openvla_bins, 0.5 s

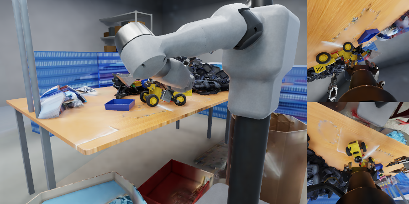R 158 -154 1205, -46 80 37, -37 21 -90, 63. L -9 -99 1050, -41 -5 91, -84 -37 -40, 49. Camera 295, 0 -97 -23

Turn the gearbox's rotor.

128 128 128 128 128 128 187 124 127 136 130 123 130 145
